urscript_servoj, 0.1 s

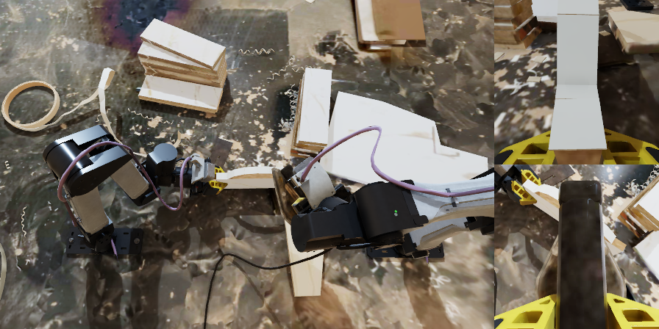R joints 101 85 95 -86 35 58, 40 -109 275, 53 30 -79, 60 -80 9, 26. L joints -45 107 16 67 41 16, 161 85 43, 3 -96 -29, -100 -3 -1, 16. Camera -179 6 962, 39 1 -92, 1 -100 -1
servoj([1.7603, 1.4881, 1.6630, -1.5021, 0.6146, 1.0107]) # right
rq_move(184) # right
servoj([-0.7863, 1.8600, 0.2850, 1.1734, 0.7134, 0.2767]) # left
rq_move(211) # left

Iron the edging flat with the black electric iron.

servoj([1.7165, 1.5574, 1.7414, -1.4007, 0.5970, 0.9496]) # right
rq_move(255) # right
rq_move(255) # left
